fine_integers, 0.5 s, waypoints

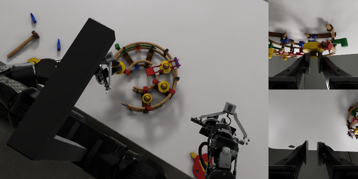R 277 -271 201, 58 5 -81, -11 99 -1, 19. L 280 115 87, 61 -48 -63, 61 79 -2, 16. Camera 38 -107 1193, 18 11 -98, 53 -85 0
27673,-27108,20140,-1391,25189,304,1919,27965,11525,8673,7206,21682,-3700,1602

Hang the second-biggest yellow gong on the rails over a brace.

27673,-27117,20132,-1387,25191,301,1834,30043,11608,8759,7146,21690,-3691,0
